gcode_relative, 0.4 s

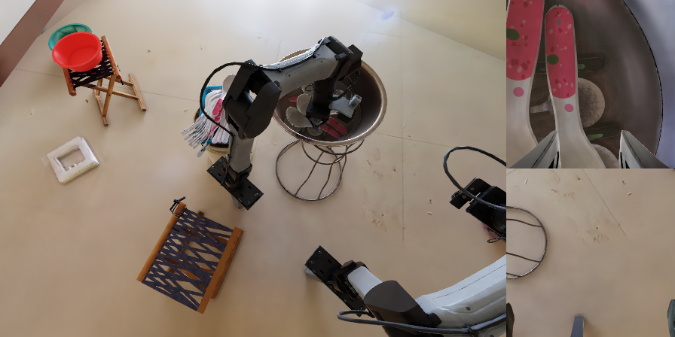R 270 -279 669, 45 -1 -89, 0 -100 1, 98. L 310 142 518, -1 -19 -98, -93 -35 8, 40. Camera -133 11 1169, 25 24 -94, 69 -72 0

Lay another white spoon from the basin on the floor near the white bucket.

T2 G91 G1 X1.3 Y-2.2 Z-25.1 A0.3 B0.1 C0.0 S39.1
